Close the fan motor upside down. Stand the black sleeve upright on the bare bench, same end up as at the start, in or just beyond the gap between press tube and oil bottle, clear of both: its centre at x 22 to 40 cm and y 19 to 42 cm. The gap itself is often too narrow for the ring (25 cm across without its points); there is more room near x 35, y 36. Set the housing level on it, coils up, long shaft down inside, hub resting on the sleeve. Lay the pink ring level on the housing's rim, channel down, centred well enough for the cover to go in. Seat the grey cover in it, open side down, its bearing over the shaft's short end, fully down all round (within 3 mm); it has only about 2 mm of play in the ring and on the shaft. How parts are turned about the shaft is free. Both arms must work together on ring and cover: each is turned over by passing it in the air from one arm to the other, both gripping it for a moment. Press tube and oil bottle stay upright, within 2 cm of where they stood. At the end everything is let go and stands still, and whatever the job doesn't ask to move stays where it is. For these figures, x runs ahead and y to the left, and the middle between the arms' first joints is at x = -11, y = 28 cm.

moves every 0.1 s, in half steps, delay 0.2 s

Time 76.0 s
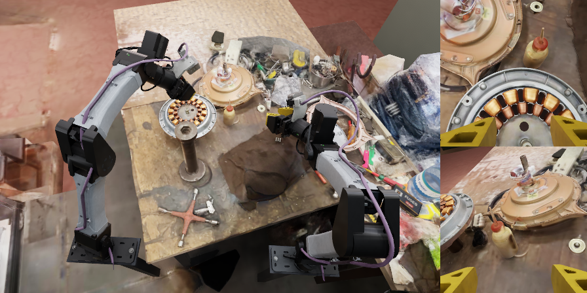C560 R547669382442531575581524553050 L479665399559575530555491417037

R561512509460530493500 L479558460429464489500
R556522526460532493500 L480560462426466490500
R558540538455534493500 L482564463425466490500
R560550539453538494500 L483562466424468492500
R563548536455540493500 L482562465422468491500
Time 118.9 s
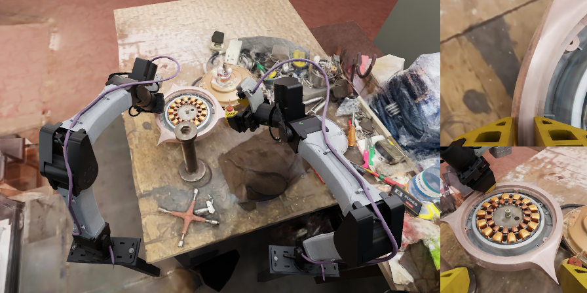C560 R513650371426543552558501582061 L448687397508589546599497489013

hold
L501504498
L501504498
L501504498
L501504498
L501504498
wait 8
L499502497499498502514
L499502497499498502513
L499502497497498501511
L496502494
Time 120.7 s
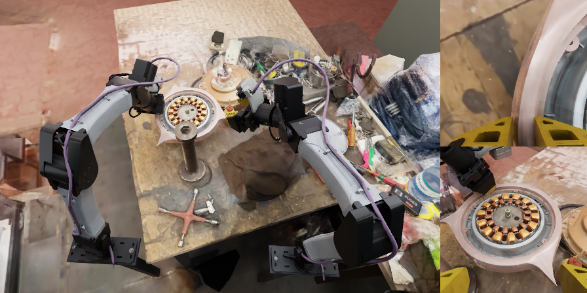C560 R513650371426543552558501582061 L448687397508588546599497488019

L498502495
L498502495
L498496495
L497490497497500501500
L497478497
L497466497
L499454497
L499446502
L498454499
L497466497
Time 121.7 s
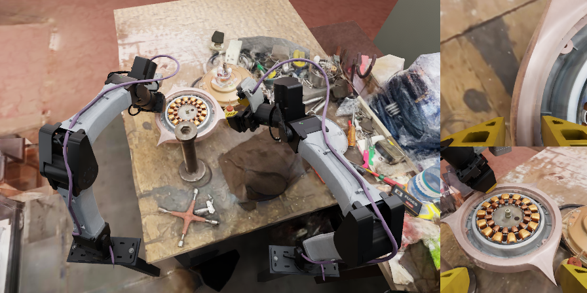C560 R513650371426543552558501582061 L448684397509588546599496488024

L497482492
L496488494
L497490497
L498488499
L500488500
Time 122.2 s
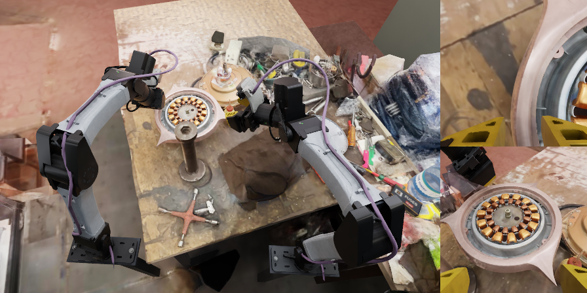C560 R513650371426543552558501582061 L448680397509589546599496488024

L499488502
L499488502
L497488501
L499486502
L499488502
L499488502
L499488502
L499488502
L499488502
L497488501
L499488502
L499488502
L499492502
L497492501
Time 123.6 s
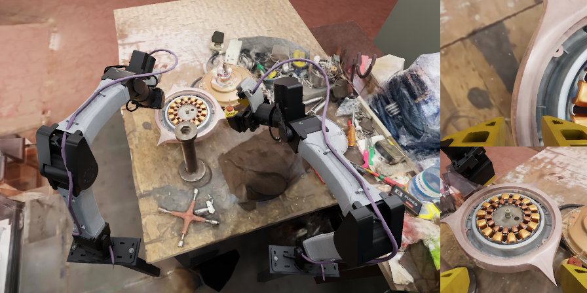C560 R513650371426543552558501582061 L448680397509589545599496488024

L497492501
L497494501
L499494502
L499492502
L499492502
L499494502
R522510520493510497500 L499482502500500500515
R545520539485518494500 L499470504500500500515
R542520536485518494500 L499472504500500500508
R556532539479524494500 L499458502
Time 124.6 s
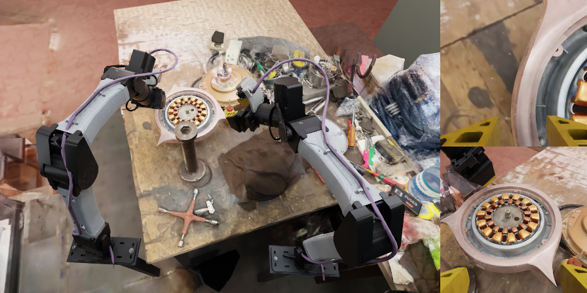C560 R513650372426543552558501581061 L448679397509589545599496488035

R563540536472526493500 L499452497
R561536537472526493500 L499452497
R573542539471530493500 L506450496497502501500
R575546534469530492500 L510458491493504502500
R569544527471528493500 L510468491493506502500
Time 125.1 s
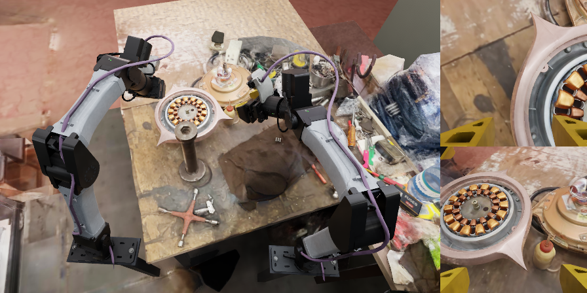C560 R523653381435550557569506572061 L449667399510586550599495488039

R576544525468530494500 L530468490497514501500
R579546523468530494500 L546472486501522498500
R574542520470528495500 L549476489501522498500
R578546515468530494500 L560472494506526496500
R581548512467530496500 L566468496510530495500
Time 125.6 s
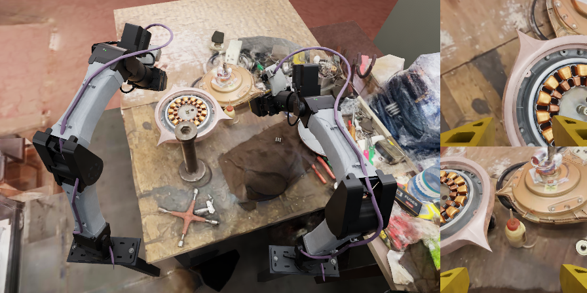C560 R536658388447561559580512559061 L453657398515585551598494482039

R574544508469528496500 L562472494510528495500
R581546506467530496500 L569464495514532492500
R583548502467530496500 L572456496518532492500
R575542500469528496500 L567454498520530493500
R582546494467530498500 L571448494521532491500
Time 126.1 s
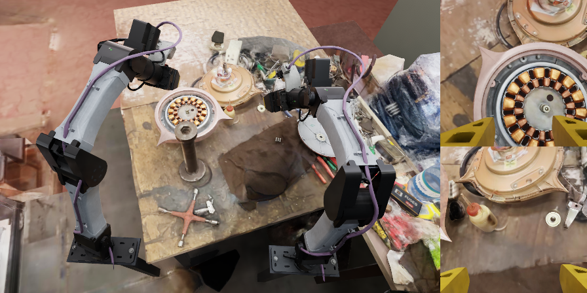C560 R549664393459570558589517542061 L465651396527581552593492465039

R585546491465530497500 L573442490523532490500
R577544489468528498500 L564442491523530490500
R582548483467530498500 L570440487524532488500
R582550476464530499500 L572434481526534489500
R575544478467528498500 L565432482526530489500
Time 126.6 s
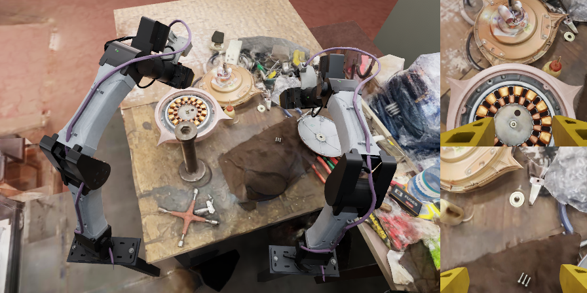C560 R563668395469578554595519526061 L476645394539575554586491449039

R581544474467530498500 L570434476527532487500
R581546468464530499500 L571438472527532487500
R573542466466528499500 L565444472524530488500
R577544462465530501500 L566442464527532487500
R578546455463530501500 L568440458527534485500
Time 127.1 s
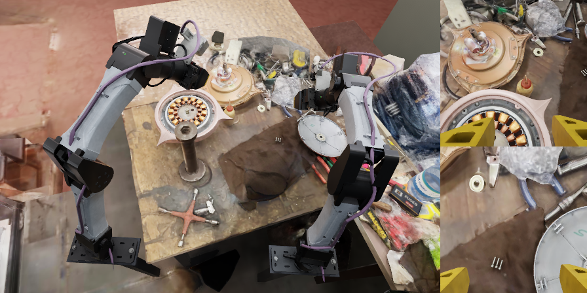C560 R579674394480586546598520505061 L490637390555566552573493432039

R571540457465526501500 L559442459525530486500
R575542452463528501500 L560436457527530485500
R575544446463530502500 L559438454527530485500
R562542447464526503500 L548446461525526486500
R552550450467524502500 L539450466522522487500
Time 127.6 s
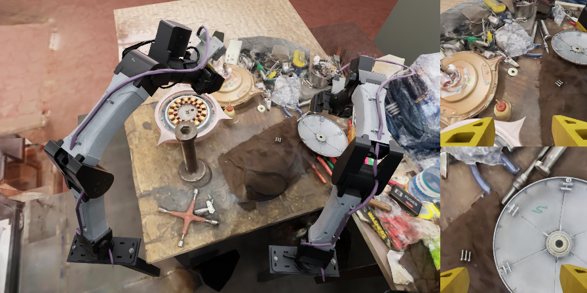C560 R594679391487592536597519486061 L503632383568557547559497419039

R538554457471518504500 L527454474520518488500
R530550462475516503500 L519460479516514491500
R518552471479512505500 L513464484512510492500
R510550474481508503500 L507468488509506493500
R505552476483506504500 L504470491509504493500
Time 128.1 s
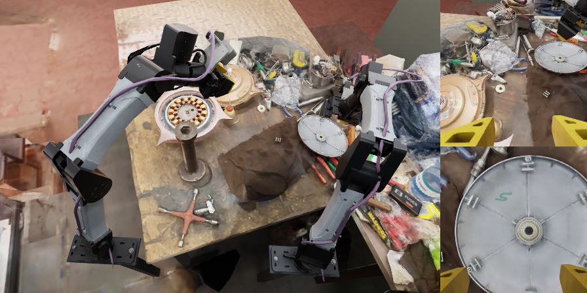C560 R603685387491596528595516474061 L509629378575550543549501413039

R502554477483506504500 L501470492509504495500
R502552479486506503500 L502472490509504495500
R502544479486506503500 L502472490509504495500
R502542479486504503500 L502472490507504494500
R503540482488504504500 L500472489507504494500
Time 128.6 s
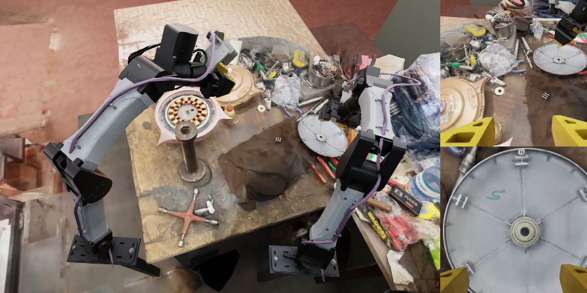C560 R604689387491596525595516472061 L510629378576550543548502413039

R501544481486504503500 L500472489507504494500
R500542478486504503500 L501472492509504495500
R501538477486504503500 L499472491509502495500
R501532475486504503500 L499472491509502495500
R501530475486504503500 L499474491506502496500
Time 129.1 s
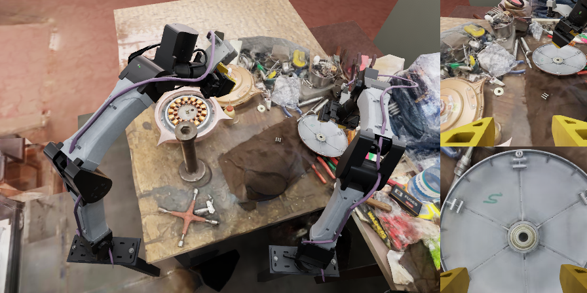C560 R604692387492596526595516471061 L510628378576549543548502412039

R499528474485504505500 L499472491506502496500
R499528474485504505500 L499472491506502496500
R499528474485504505500 L499472491506502496500
R499528474485504505500 L499472491506502496500
R499528474485504505500 L499472491506502496500
R498526478488504504500 L499474491506502496500
R497518480490502503500 L498478493506502496500
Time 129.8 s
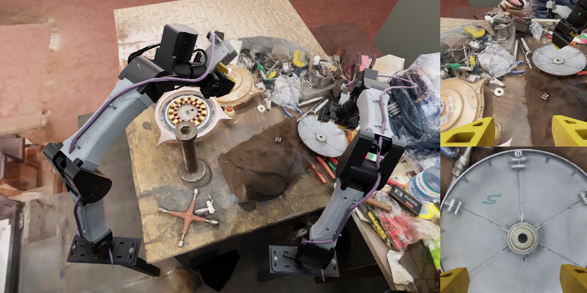C560 R604693387492596525594516471061 L510628378576549543548502412039

R499510487493502502500 L498484495
R501504492 L499488497
R501502492 L501492498
R500502494 L500494500
R502500494 L500494500
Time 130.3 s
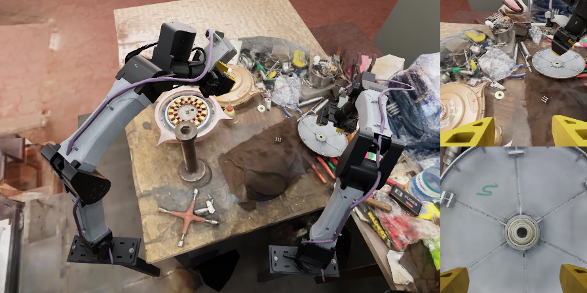C560 R604695385490597521594516470061 L510626377577547543548503412039

R502500494 L501494498
R502500494 L500494500
R502500494 L500494500
R502500494 L500494500
R501500496 L500494500
R501500496 L500494500
R501500496 L500494500
R501500496 L500496500
hold
R501500496
L501506503
L501510503
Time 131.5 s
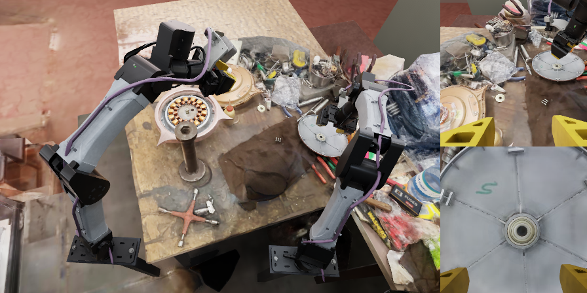C560 R604696385490597521594516469061 L510624377578546543547504412039

L501510503
L501510503
L501510503
L501510503
L501510503
R501506503 L501510503
R501514503 L501510503
R503536508498500499500 L501510503
R504554512499502497500 L501508503
R506566517499502497500 L501506503
R503564519500502496500 L501504503
R505544521 L501504503
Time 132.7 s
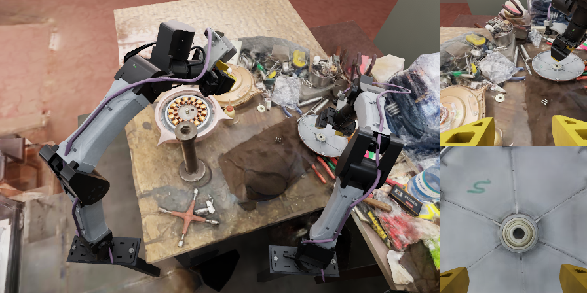C560 R604701385490598518594515468061 L510624377578546543547504412039

R503534519 L501504503
R500528517 L501504503
R499524513 L501504503
R496524511 L502504501
R494522510 L502504501
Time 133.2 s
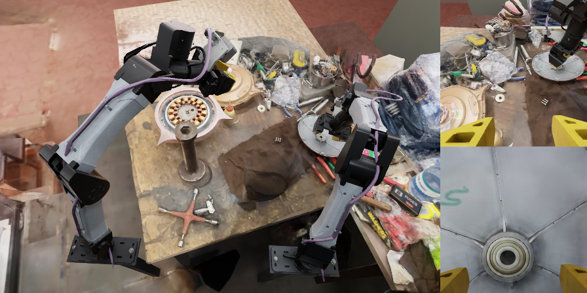C560 R605709386492598517593514466061 L510624377578546543547504412039

R493520508 L501504503
R493520508 L501504503
R491522507 L501504503
R492520510 L502504501
R490518509 L502504501
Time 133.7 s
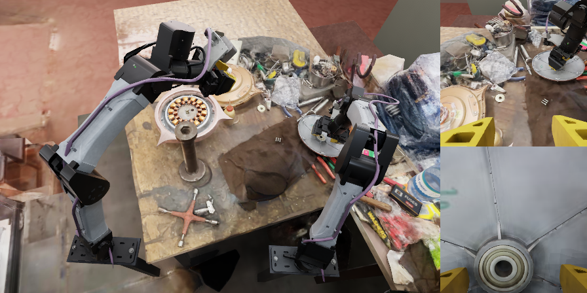C560 R605713385492598518593514466061 L510624377578546543547504412039

R492514510 L501504503
R490510509 L501504503
R491508507 L501504503
R490508505 L502504501
R490508505 L501504503
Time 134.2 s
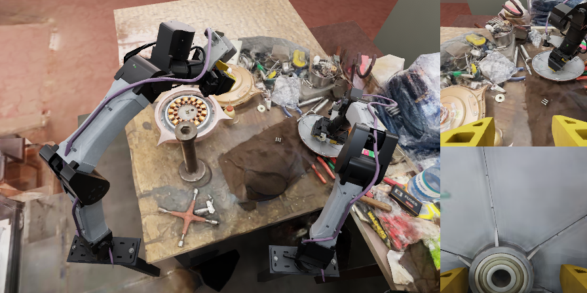C560 R605715386492598519593514466061 L510624377578546543547504412039

R490508505 L501504503
R490508505 L501504503
R490508505 L502504501
R490508505 L502504501
R490508503 L501504503
R491508501 L501504503
R492508499 L501504503
R493508497 L502504501
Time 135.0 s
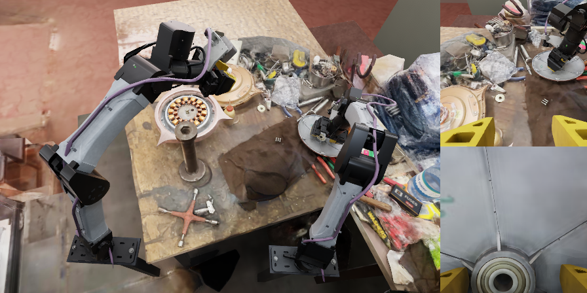C560 R605715387493598520593513467061 L510624377578546543547504412039

R493508497 L502504501
R493508497 L501504503
R493508495 L501504503
R493508495 L501504503
R493508495 L502504501
R493508495 L502504501
R493508495 L501504503
R493508495 L501504503
R493508495 L501504503
R493508495 L502504501
R493508495 L502504501
R493508495 L501504503
R493508495 L501504503
R493508495497500503460 L501504503
R493508495497500503460 L502504501
R496506494496500500460 L502504501
R498508493496500500460 L501504503
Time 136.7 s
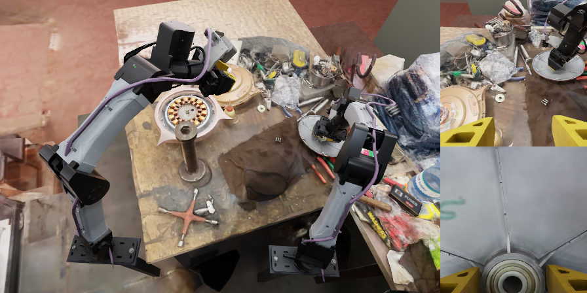C560 R604715387492598521593514467042 L510624377578546543547504412039

R498506493496500500460 L501504503
R498506493496500500460 L501504503
R498506493 L502504501
R498508493 L502504501
R498504495 L501504503
R500500496 L501504503
R501490496 L501504503
R503482497 L502504501
R505472498 L502504501
R506462500 L501504503
R508452501 L501504503
